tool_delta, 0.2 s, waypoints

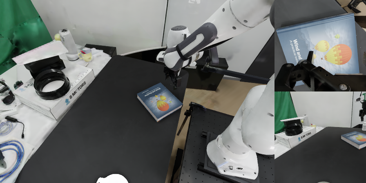R 201 662 646, 6 100 -4, 36 -6 -93, 84. Camera 842, 0 75 67, 100 0 0

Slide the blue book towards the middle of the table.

R520467525503498493500
